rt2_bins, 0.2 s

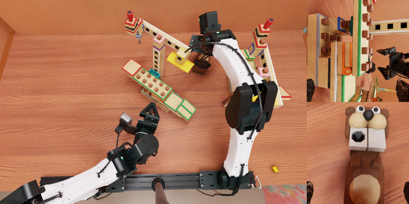R 558 -213 125, 51 -19 -84, -31 -95 3, 90. L 253 42 151, 92 -22 -31, 27 -20 94, 90. Camera 60 34 796, 34 -1 -94, -3 -100 0

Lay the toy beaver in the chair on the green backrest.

0 129 127 123 131 129 126 15 128 128 128 128 128 128 15
